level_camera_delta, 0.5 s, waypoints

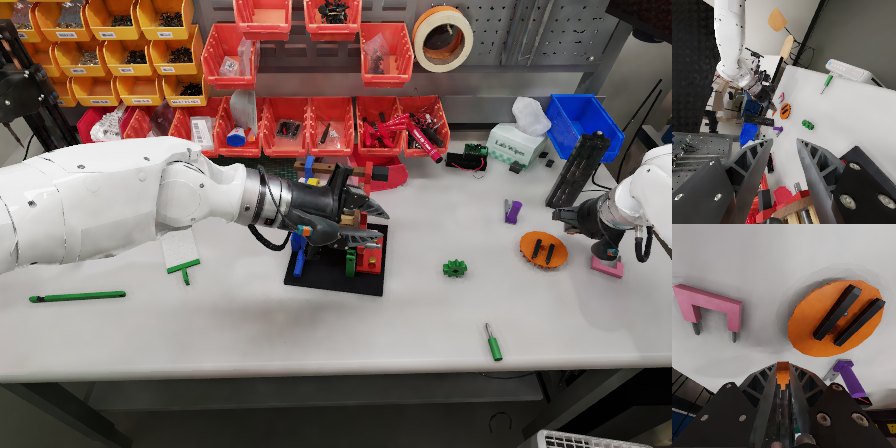R 493 622 553, 8 87 48, -99 0 17, 13. L 65 454 411, 89 44 14, -35 84 -41, 27. Camera 672, 0 74 67, 100 0 0

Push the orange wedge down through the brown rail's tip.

R421476460485472509487 L548562467496481485501
